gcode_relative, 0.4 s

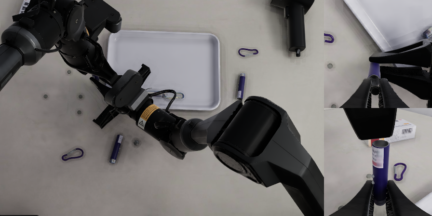R 337 138 49, 60 78 -20, 79 -61 -1, 12. L 339 146 117, 9 -8 -99, -63 -78 1, 7. Camera -6 11 856, 33 -1 -94, 1 -100 1

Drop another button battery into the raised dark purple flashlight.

T1 G91 G1 X0.0 Y0.0 Z0.0 A0.0 B0.0 C0.0 S6.6
T2 G91 G1 X0.1 Y0.7 Z-1.1 A0.0 B0.0 C0.0 S2.1
